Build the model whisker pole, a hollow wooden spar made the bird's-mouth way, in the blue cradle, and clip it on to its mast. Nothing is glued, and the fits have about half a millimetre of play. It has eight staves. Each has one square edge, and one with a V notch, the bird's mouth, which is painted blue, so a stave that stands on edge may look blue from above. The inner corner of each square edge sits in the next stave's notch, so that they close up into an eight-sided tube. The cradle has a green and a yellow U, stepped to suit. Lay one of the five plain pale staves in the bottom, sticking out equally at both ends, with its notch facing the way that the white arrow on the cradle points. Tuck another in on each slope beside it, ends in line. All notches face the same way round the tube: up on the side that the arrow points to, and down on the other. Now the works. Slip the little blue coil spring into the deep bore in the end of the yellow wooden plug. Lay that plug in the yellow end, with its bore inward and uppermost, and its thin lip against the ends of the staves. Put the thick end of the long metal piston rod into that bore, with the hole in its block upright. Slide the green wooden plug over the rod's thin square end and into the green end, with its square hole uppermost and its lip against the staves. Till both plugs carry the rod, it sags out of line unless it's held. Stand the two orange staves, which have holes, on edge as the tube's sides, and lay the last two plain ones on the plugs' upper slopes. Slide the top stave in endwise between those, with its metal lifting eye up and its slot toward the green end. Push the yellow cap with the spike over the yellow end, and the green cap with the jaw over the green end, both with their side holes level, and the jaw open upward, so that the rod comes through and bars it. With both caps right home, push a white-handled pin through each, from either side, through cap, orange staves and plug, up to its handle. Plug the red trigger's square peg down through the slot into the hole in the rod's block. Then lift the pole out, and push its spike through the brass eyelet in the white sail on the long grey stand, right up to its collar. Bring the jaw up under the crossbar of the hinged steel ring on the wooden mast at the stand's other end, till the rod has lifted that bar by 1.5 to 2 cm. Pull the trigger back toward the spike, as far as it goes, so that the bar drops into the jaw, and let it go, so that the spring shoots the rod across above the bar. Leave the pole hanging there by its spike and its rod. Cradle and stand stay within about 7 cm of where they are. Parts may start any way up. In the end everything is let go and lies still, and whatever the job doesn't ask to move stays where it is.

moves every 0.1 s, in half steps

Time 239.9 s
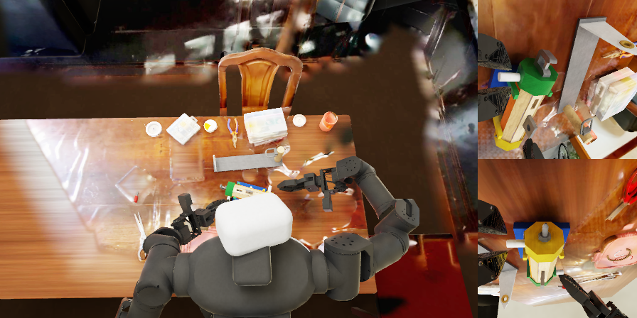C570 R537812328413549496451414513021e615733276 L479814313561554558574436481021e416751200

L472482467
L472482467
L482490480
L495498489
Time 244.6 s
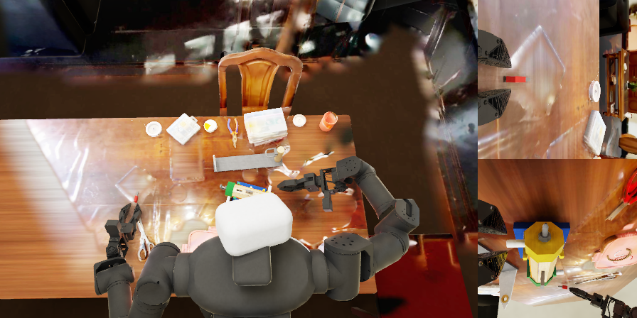C570 R537812328413549496451414513021e615733276 L375824310500549587600501500027e414744194

L502520534
L502514523
L502510514
L501508506
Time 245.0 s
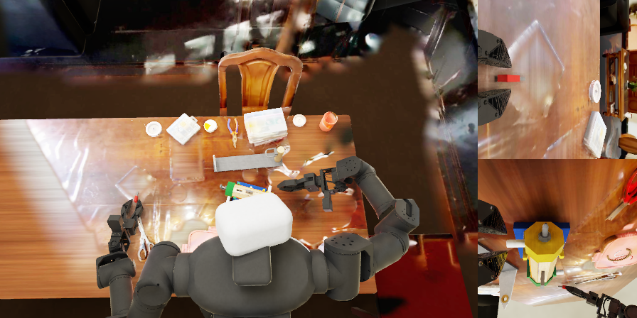C570 R537812328413549496451414513021e615733276 L375827315500549587600501500027e413747198

L501506502
hold
hold
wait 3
L500500500500500500473
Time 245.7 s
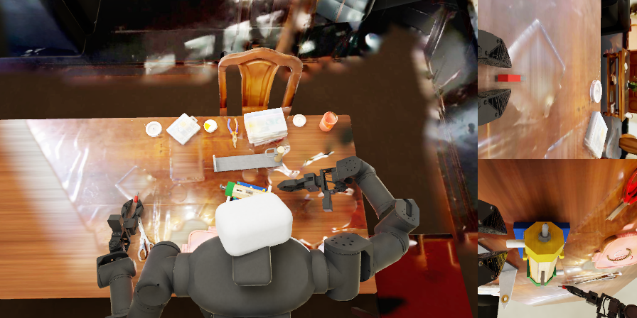C570 R537812328413549496451414513021e615733276 L375827315500549587600501500023e413747198

L500500500500500500473
L500500500500500500481
L500500500500500500492
L500500500500500500492
L500500500500500500492
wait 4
L500494500
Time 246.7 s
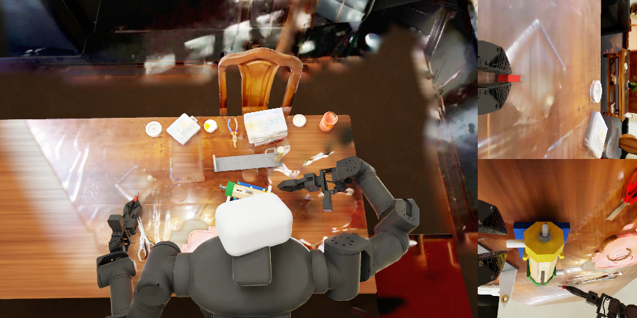C570 R537812328413549496451414513021e615733276 L375827315500549587600501500009e412747198

L500488500
L504472500498504505492
L512460501498506510492
L535450504496516524492
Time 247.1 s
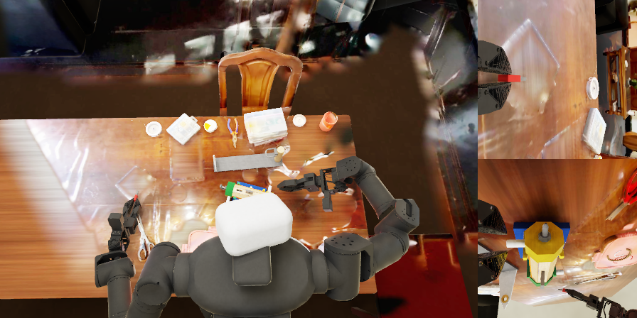C570 R537812328413549496451414513021e615733276 L377822315500551586600507496009e411743195

L554452504490524535492
L575454506488534545492
L588458506486540550492
L595462505486542550492
